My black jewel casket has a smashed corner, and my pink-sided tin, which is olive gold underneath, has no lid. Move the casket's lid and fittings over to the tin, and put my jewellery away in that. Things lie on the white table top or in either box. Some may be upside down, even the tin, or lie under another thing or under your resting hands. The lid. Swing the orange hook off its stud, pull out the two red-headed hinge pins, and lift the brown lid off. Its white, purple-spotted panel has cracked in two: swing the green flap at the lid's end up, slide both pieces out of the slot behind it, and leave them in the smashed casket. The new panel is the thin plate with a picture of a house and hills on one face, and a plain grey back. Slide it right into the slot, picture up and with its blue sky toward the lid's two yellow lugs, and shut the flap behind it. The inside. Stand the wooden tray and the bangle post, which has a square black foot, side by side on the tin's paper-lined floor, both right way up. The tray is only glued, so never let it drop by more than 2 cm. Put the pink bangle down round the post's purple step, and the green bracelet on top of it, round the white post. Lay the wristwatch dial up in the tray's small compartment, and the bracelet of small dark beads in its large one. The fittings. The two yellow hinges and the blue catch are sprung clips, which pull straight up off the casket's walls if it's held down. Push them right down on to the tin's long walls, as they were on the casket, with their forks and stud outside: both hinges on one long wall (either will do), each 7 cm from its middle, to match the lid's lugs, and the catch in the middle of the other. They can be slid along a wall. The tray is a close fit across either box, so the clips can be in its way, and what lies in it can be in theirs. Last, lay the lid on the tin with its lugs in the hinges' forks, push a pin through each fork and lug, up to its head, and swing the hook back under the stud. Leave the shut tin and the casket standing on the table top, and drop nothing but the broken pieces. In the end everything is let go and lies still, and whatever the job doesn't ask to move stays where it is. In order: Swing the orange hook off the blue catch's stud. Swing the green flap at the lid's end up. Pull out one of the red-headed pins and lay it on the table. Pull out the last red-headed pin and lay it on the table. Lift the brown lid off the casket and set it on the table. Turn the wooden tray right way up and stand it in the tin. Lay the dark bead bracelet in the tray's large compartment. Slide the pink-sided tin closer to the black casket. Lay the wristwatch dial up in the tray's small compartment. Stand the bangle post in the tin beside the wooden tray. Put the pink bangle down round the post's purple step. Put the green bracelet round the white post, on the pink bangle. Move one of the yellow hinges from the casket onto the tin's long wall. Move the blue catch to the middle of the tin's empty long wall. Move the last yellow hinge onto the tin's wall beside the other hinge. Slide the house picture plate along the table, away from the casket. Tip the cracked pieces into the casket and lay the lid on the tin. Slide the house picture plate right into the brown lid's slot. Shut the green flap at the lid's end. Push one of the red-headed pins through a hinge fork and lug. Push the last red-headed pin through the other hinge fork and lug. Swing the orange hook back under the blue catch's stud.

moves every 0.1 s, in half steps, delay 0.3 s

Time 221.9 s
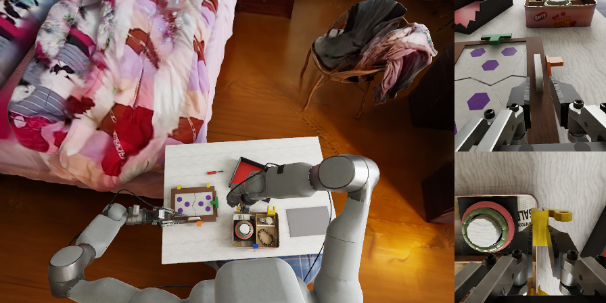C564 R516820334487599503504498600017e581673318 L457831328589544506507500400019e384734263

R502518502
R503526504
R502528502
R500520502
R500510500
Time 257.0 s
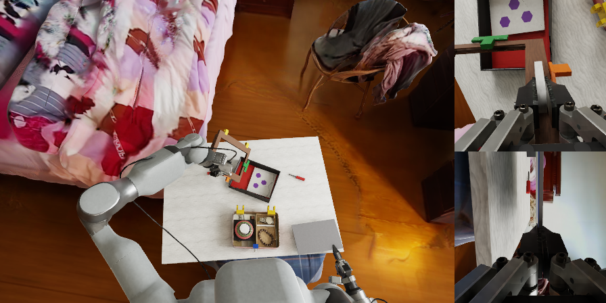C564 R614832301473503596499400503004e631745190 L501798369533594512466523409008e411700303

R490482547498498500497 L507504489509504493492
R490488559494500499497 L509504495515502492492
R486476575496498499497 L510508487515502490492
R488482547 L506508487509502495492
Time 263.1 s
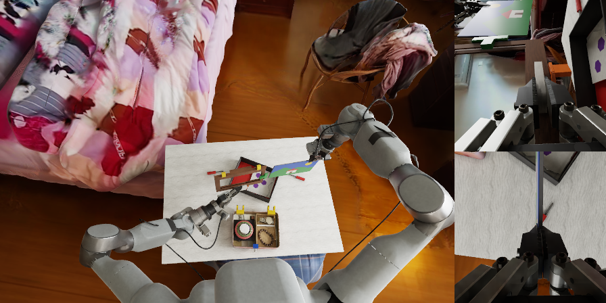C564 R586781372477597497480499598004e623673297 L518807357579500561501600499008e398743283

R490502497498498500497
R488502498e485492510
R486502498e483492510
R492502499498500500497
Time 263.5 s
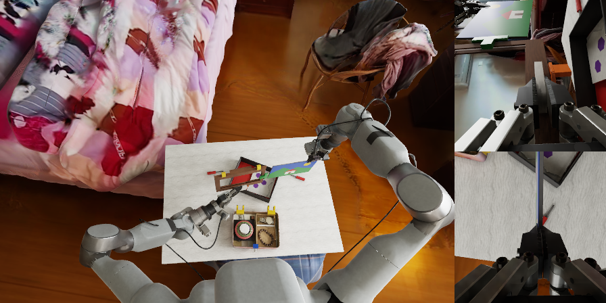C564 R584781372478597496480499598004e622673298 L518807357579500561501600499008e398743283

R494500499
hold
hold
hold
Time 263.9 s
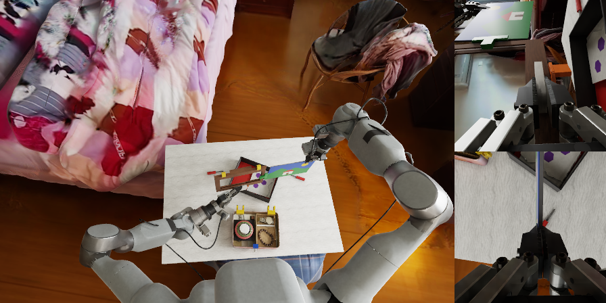C564 R582782371477597495480500598004e620672299 L518807357579500561501600499008e398743283

R492502497
R484502496
R480502495
R482500498
R484498498
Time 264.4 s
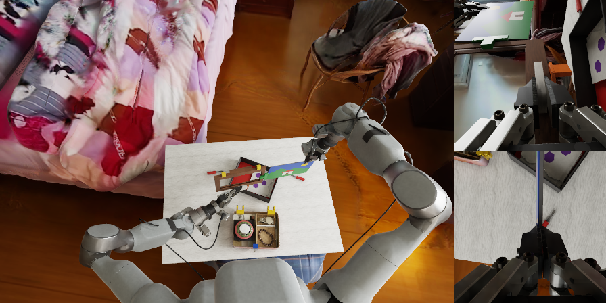C564 R581782371478597494480501598004e620672299 L518807357579500561501600499008e398743283

R484498498
R490502497
R494506497
R498506500
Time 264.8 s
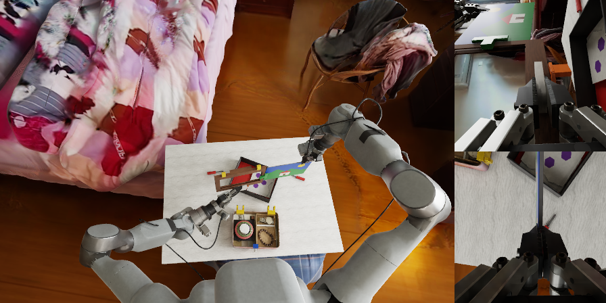C564 R578782370478597494480501598004e619671300 L518807357579500561501600499008e398743283

R498506500501500496497
R494502497e483484504
R488496497501500494497e482480502
R488494497501500494497
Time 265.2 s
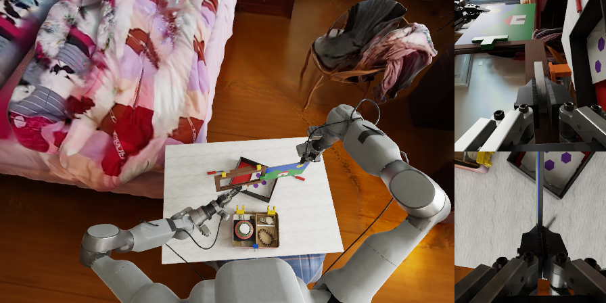C564 R577783370478597495480501598004e618671300 L518807357579500561500600499008e398743283

R486494496501500494497
R485494494501498494497
R485492494
R481494494501498496497
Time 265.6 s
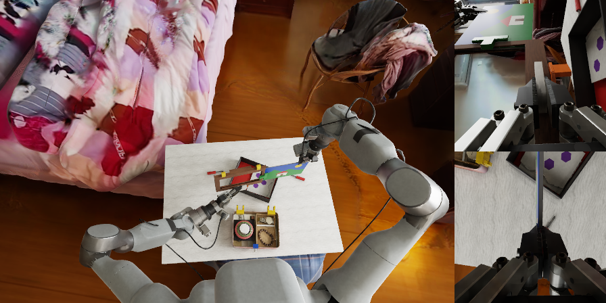C564 R575782370481598495480501598004e615668300 L518807358579500562500600499008e398743283

R481496494
R479496493
R488498497
R488498497
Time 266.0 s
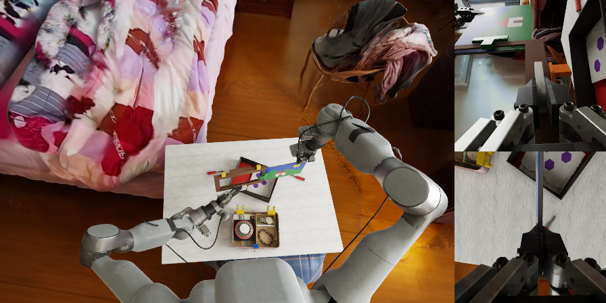C564 R573780369485599496480501598004e613666300 L518807357579500561500600499008e398743283

R486498496
R485496494500500500497
R483496494
R486496496
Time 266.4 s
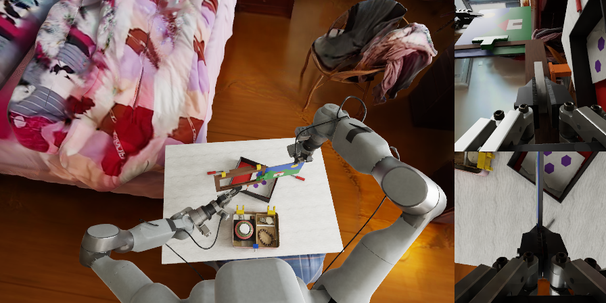C564 R571780369485599496480501598004e612666301 L518807357579500561501600499008e398743283

R490498499
R494498499
R496498499
hold
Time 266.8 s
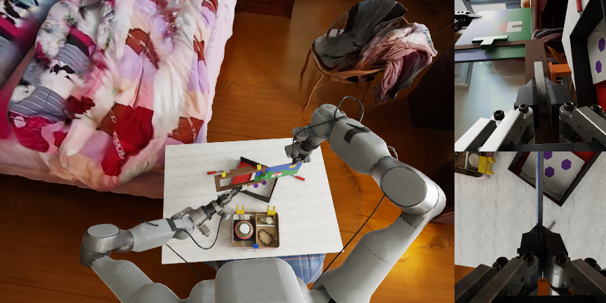C564 R569780368485599496480501598004e611665301 L518807357579500561501600499008e398743283

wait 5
R480500495
R463500491
R453500490
R457500490
R457502490
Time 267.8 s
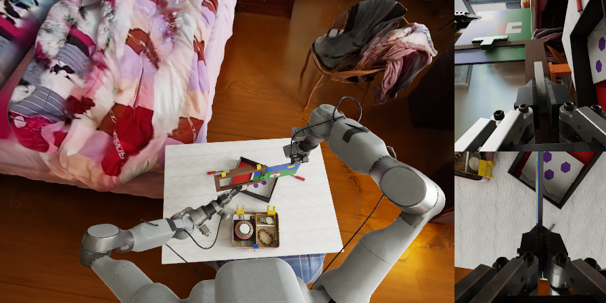C564 R566779368485599496480501598004e611665301 L518807357579500561501600499008e398743283

R457502490
R461502491
R469504494
R474504495
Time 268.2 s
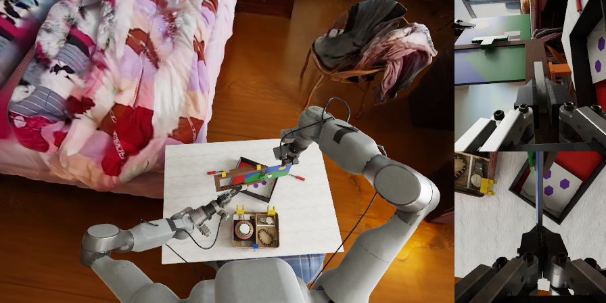C564 R556779366485599496480501598004e607663302 L518807357579500561501600499008e398743283

R488504497
R490504499
R490504499
R488504498
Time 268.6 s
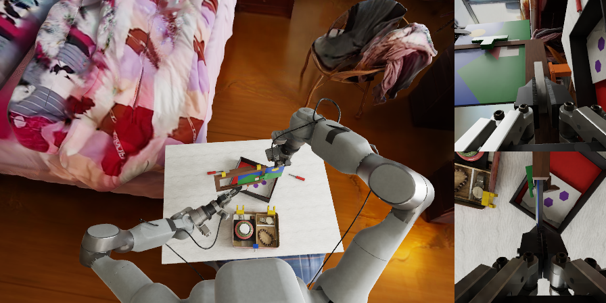C564 R550779365485599496480501598004e604663303 L518807357579500561501600499008e398743283

R490504497
R490504497
R492502499
R492504499
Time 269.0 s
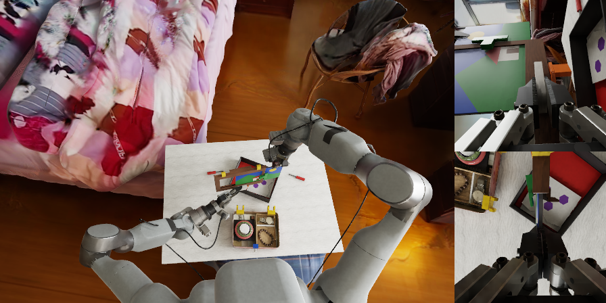C564 R548779364485599496480501598004e603662304 L518807357579500561501600499008e398743283

R496504499
Re508508503
R502504500e508508501
R504504501
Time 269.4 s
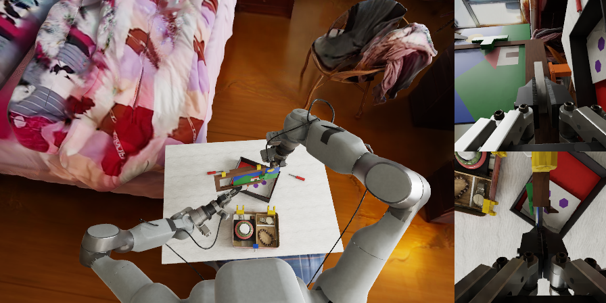C564 R545779364485599496480501598004e602662304 L518807357579500561501600499008e398743283

R506502501
R506502501
R506504501
R506504501
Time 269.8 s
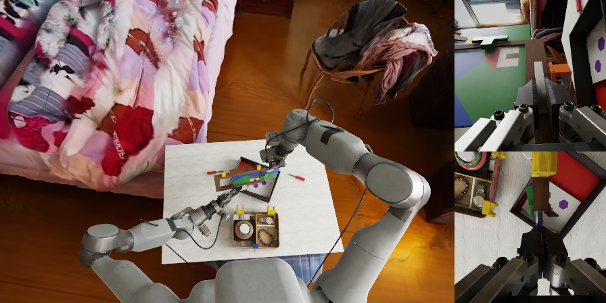C564 R545779364485599496480501598004e603663304 L518807357579500561501600499008e398743283

R506504501
R506502503
R504502502
R504502501
R504502501
R504502501500500498519
R504502501500500498519
R504502502500500498515
R504502502
R504502502
R506502503
R506502503
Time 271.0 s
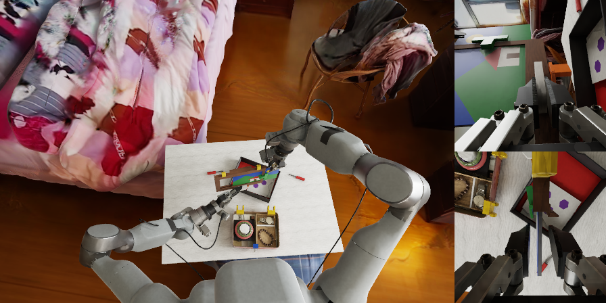C564 R545779363485599496480501598022e603663304 L518807357579500561500600499008e398743283

R506484501
R508466501
R513450508
R519448510
R541460513 L502494488489504493492
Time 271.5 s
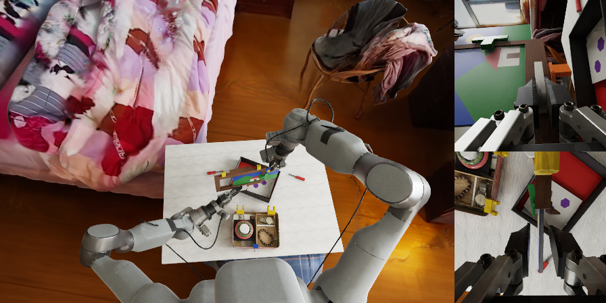C564 R546777363486599495479502598022e603662304 L518807357579500561500600499008e398743283

R562472516 L505490478476510485492
R547486512 L504492484483508490492
R515492508 L504492486483506490492
L505490476472510484492
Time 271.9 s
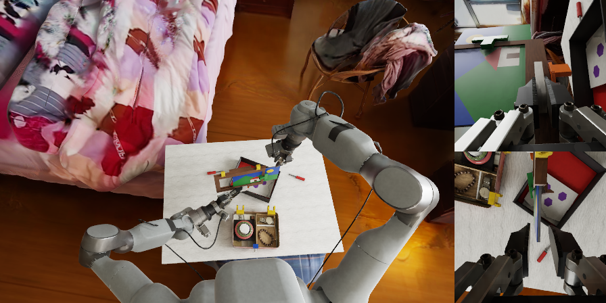C564 R552769365486599495479502598022e605660301 L518807356581501559504600493008e398742283

L506486472470512482492
L506486472470512482492
L508488473470512482492
L506488472470512482492
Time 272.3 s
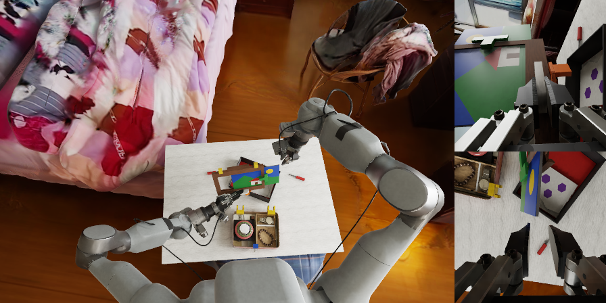C564 R556768366486599495480502598022e607660299 L520805351584502554514596475008e396741282

L506488472470514482492
L506488472470514482492
L505488474470512482492e499504496
L508490473470512482492e501506496
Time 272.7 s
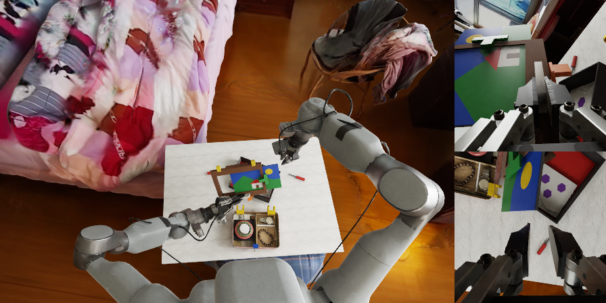C564 R555768366486599496480501598022e607660299 L521802345589501545523585453008e395739281

L506488472470512482492
Re490490497 L506488472470512482492
Re490490497 L508490471470514482492
R504502502 L508490471470514482492
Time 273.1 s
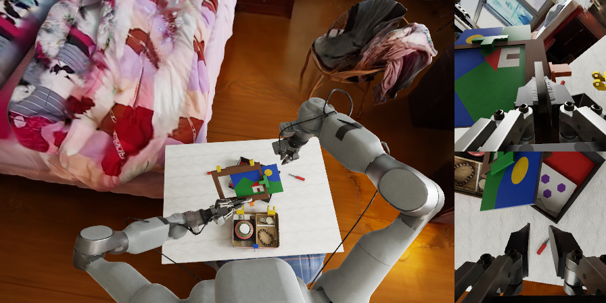C564 R555767366486599496480501598022e607659299 L523799339593497537529569433008e395740280

L501480478471510476492e508658324
L492474481467510474492e523630354
L485476478463510473492e521582402
L489480476465508475492e515540449
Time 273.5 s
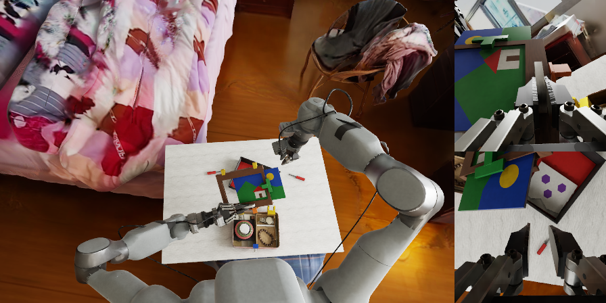C564 R555767366486599496479501598022e606658299 L526798333596495528527551418008e394750270

L501486478472510480492
L505490478478510485492
L505494480481508490492e510518481
Re492492497 L504496486491506495492e511524473
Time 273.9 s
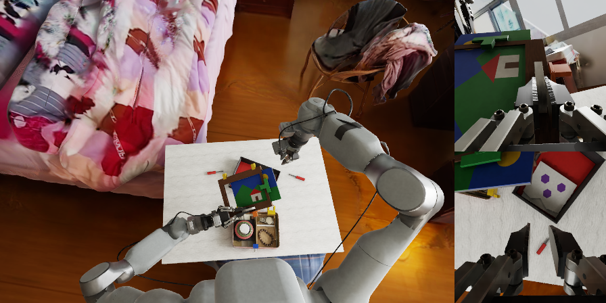C564 R555767366486599496480501598022e606658299 L525794328596485524527524407008e397765254

Re492490497 L501492490493504493492
L501490492489504493492
L503494488489504493492e513520477
L504494484489506493492e518526470
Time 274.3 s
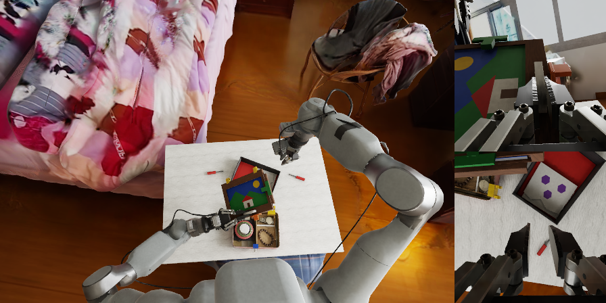C564 R555768366485599495480502598022e605658299 L526793325596481521523511403008e399768251

L502492488489504491492
L501494494493502493492
L503498494
L501498496e507508489
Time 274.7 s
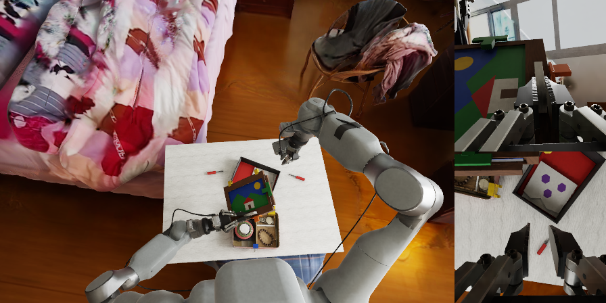C564 R556768366486599496480501598022e605658299 L527792323596478520520502402008e401771248

L501498496e505508489
hold
hold
L501498496
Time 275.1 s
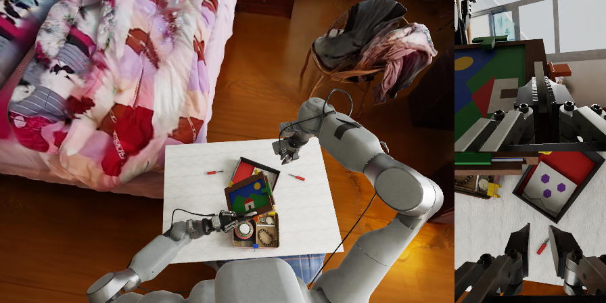C564 R556768366486599496480501598022e605658299 L527791322595477520520499402008e402773246

hold
hold
hold
hold
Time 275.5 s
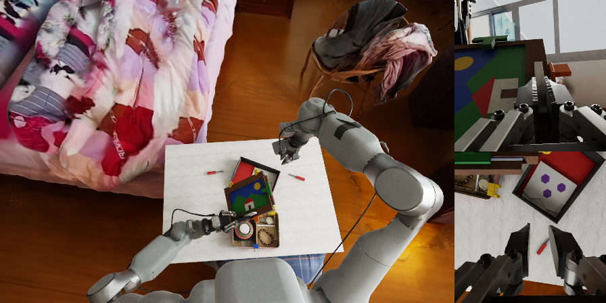C564 R556768366486599496480501598022e605657299 L527791322595477519520499402008e402773246

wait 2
R492526487502504500478 L503510488499504510492
R481550475502506502478 L509522479500506518492
R480560463498506502488 L509522475499506520492
R480564465498506502500 L509524473497508520492e490492483
R479566463498506502500 L510528471499508522492e492494483
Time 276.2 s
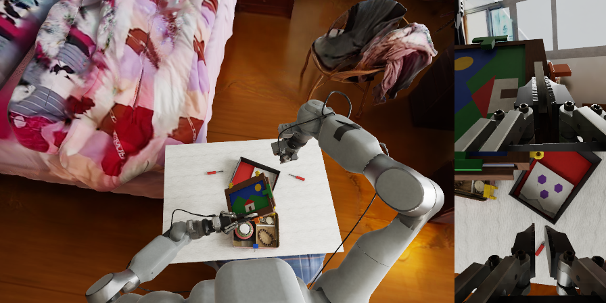C564 R554770366485599498482499598007e605658299 L527793320597481518518500402008e401772245

R479562463498506502500 L507526477499506520492
R479562463498506502500 L507526475497506520492
R477564463498506502500e516534516 L509530473497506522492
R479562463498504502500e516534518 L509526473499508520492
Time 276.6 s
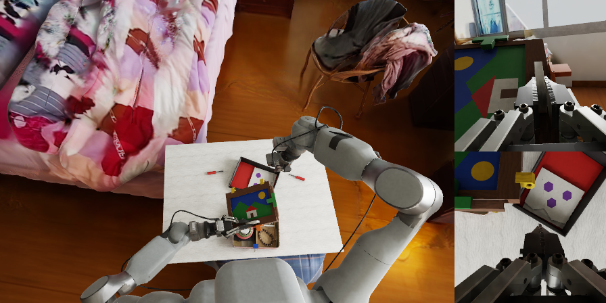C564 R550782360484599499486499599000e607661300 L529799315599496513513501401008e399770243

R476560465498504502500 L509524473499508520492
R476562465498506502500 L508528473499508522492
R479562463498506502500 L508526471499508520492
R489536474 L510528471499506522492
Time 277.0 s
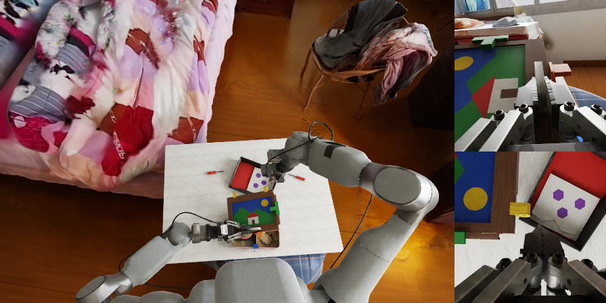C564 R545794355482598500491498600000e609666303 L531805309599512508508502400008e396767244

R498512488 L509530473499506522492
L509522473498508518492
L506512487499504510492
Re490490501 L505510489501504508492
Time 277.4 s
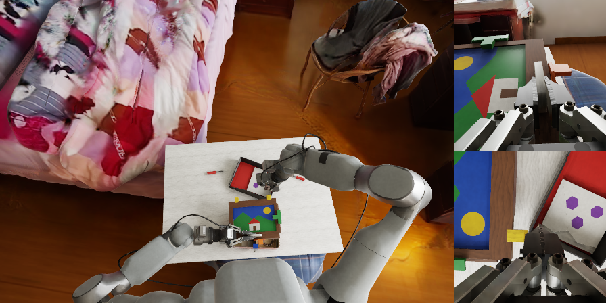C564 R542803350481598500494499600000e609670306 L532812304596528503502501400008e395764245

Re488490500 L504516486501504510492
L506512487499502510492
L503510490499502508492
L503508492499502506492
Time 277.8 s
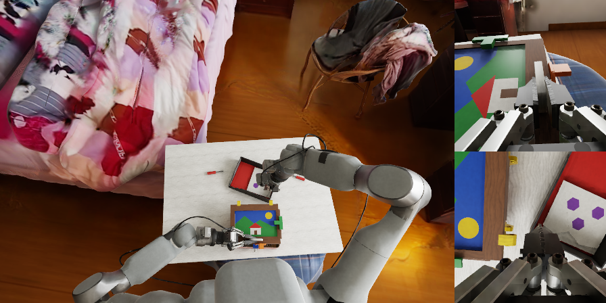C564 R541803349481598500494499600000e608670306 L533815300593536499499501400008e395764246

L503510492499502508492
L503510490501502508492
L505508493501502506492
L503506494
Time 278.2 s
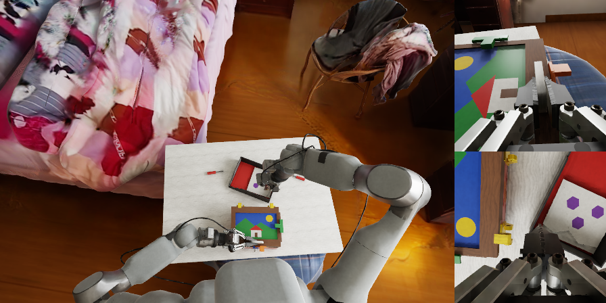C564 R542803349481598500494499600000e607669306 L534817298591541498497500400008e395764247

Re492492499 L500504498
Re492492499
hold
hold
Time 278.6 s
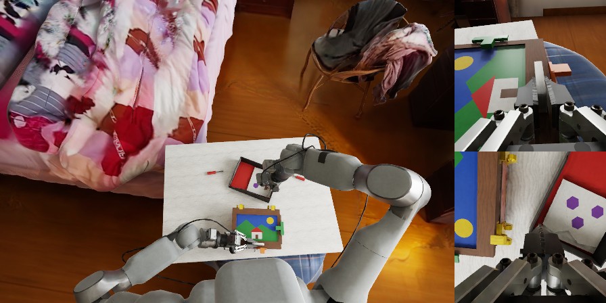C564 R542803349481598500494499600000e607669306 L534818297590544497496500400008e395764248

hold
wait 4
L501506506
L501510510498500498492
L501514506
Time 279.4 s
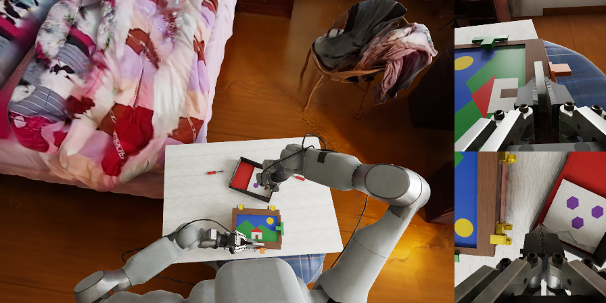C564 R542803350481598500494499600000e606668306 L534819297590544497496500400008e395764248

L500516502
L500516498
L502516496
L502512496
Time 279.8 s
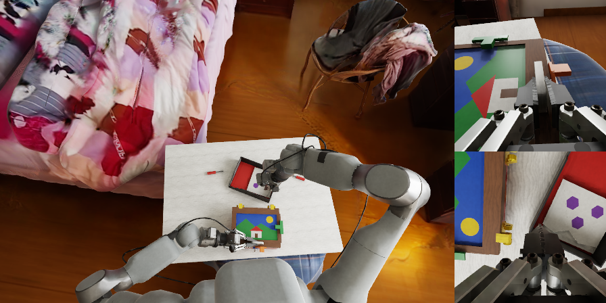C564 R542803350481598500494499600000e606668306 L534821299590544497497500400008e396765248

L501512496
L501514496
L501516496
L498514498
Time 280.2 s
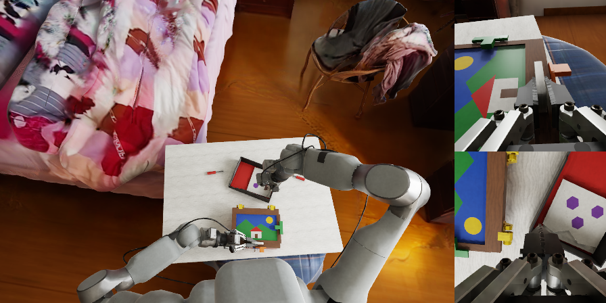C564 R542803350481598500494499600000e606668306 L534823299590543497496500400008e397766248

L498514498
L496514498
L496510499
L496510499
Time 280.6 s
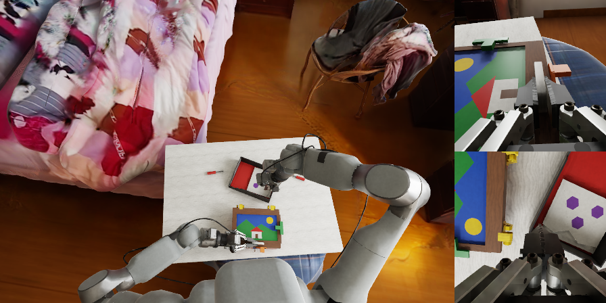C564 R542803350481598500494499600000e606668306 L535824298590542496496500400008e397766248

L496510499
L496510499
L498510500
L498508500
L498508500
L496508499
L496508499
L498508500
L494504497
L492500497
L494502497
L498504498
L498508498
L498510500
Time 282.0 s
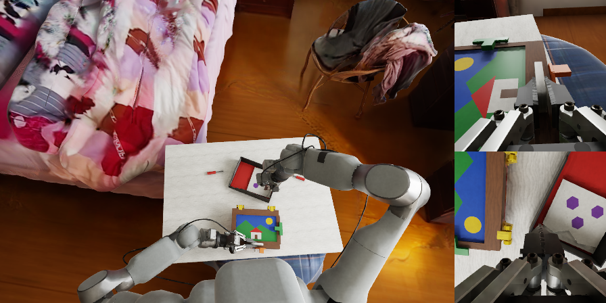C564 R542803350481598500494499600000e606668306 L534824298590543496496500400008e397766248

L498508500
L498508500
L498506500
L496506499
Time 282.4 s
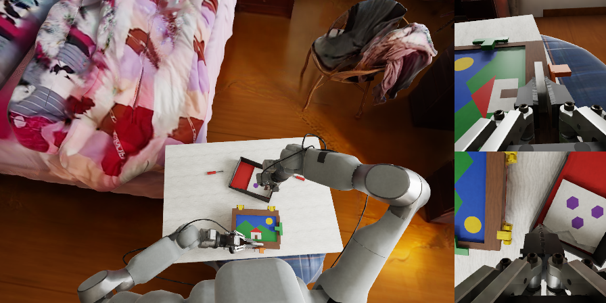C564 R542803350481598500494499600000e606668306 L534825298590543496496500400008e397766248

L496506499
L498506500
L498506500
L498506500
L496506499
L496506499
L498506500
L498506500
L498506500
R513508473501502496500 L496506499
R527516447501504494500 L496506499
R531518433497504492500 L498506500
R531516433497504492500 L498506500
R531516433499504492500 L498506500
R531518433499504492500e496478485 L496506499
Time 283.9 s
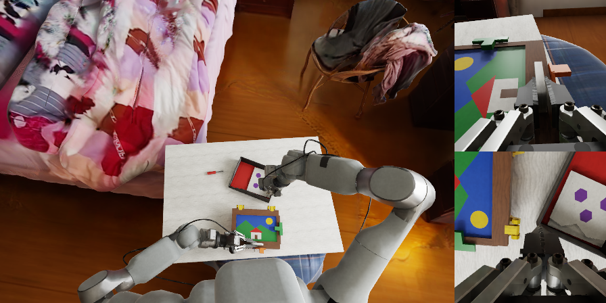C564 R545805344485599501496498600000e608667304 L534825298590543496496500400008e397766248

R529516433497504492500e485472488 L496504499
R535516434499504490500 L498504500
R532516440499504492500 L498504500
R518510456e480480495 L498504500
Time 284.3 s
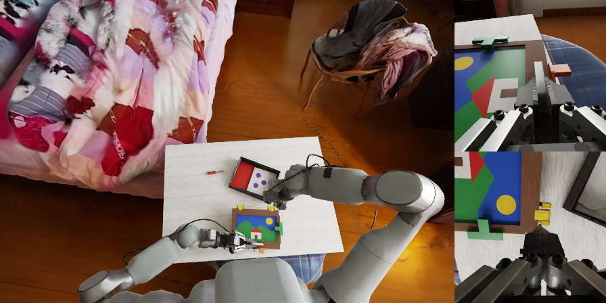C564 R551809332490600502500498600000e610664301 L534825298590543496496500400008e397766248

R514508468499502496500e468474500 L498504500
R520506470501502494500 L498504500
R516508466499502496500 L498504500
R511506473499502496500e475484503 L498504500
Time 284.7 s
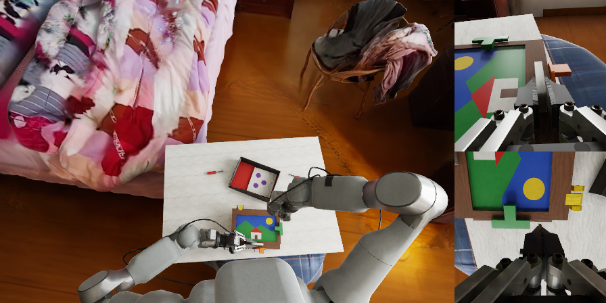C564 R556811323495600502502499600000e608661300 L534825298590543496496500400008e397766248

R509506479e465480504 L498504500
R510504483 L498504500
R508504483498500498500 L498504500
R506502487e478490501 L498504500
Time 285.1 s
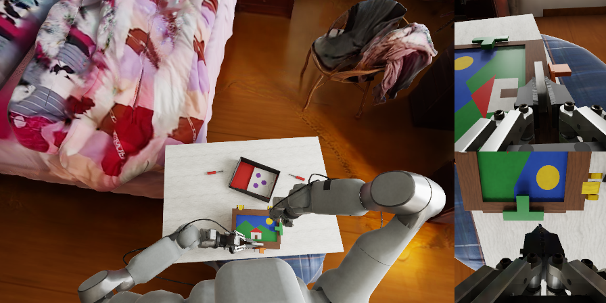C564 R559813318498600502504498600000e605658299 L534825298590543496496500400008e397766248

R505502489500500498500e473488503 L498504500
R509502489 L498504500
R506502487498502498500 L498504500
R503502492 L498504500
